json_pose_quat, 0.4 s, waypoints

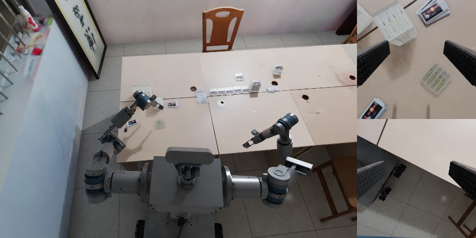R 341 -411 195, 22 4 -97, 57 -82 9, 93. L 635 201 113, 38 -22 -90, -48 -88 1, 83. Camera -183 37 1388, 49 0 -87, 4 -100 2
{"right": {"position": [0.341, -0.411, 0.195], "rotation": [0.014, 0.947, 0.300, 0.114], "gripper": 0.093}, "left": {"position": [0.635, 0.201, 0.113], "rotation": [0.060, 0.944, -0.240, 0.216], "gripper": 0.083}}

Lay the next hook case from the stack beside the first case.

{"right": {"position": [0.343, -0.408, 0.197], "rotation": [0.014, 0.947, 0.301, 0.114]}, "left": {"position": [0.694, 0.212, 0.117], "rotation": [-0.001, 0.974, -0.002, 0.225], "gripper": 0.090}}
